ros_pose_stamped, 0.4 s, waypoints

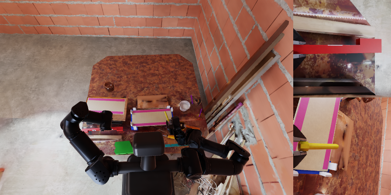R 339 -177 173, 77 22 -60, 27 -96 -2, 17. L 345 368 66, -1 34 -94, 100 2 -1, 16. Camera -90 4 1328, 49 -1 -87, -4 -100 -1
right_pose: {position: {x: 0.3390, y: -0.1773, z: 0.1727}, orientation: {x: -0.886, y: -0.116, z: -0.444, w: 0.068}}
right_gripper: {position: 0.0169}
left_pose: {position: {x: 0.3446, y: 0.3682, z: 0.0662}, orientation: {x: -0.692, y: -0.701, z: -0.118, w: 0.125}}
left_gripper: {position: 0.0161}

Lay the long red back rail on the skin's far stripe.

right_gripper: {position: 0.0000}
left_pose: {position: {x: 0.3490, y: 0.3667, z: 0.1374}, orientation: {x: -0.688, y: -0.705, z: -0.120, w: 0.124}}
left_gripper: {position: 0.0000}
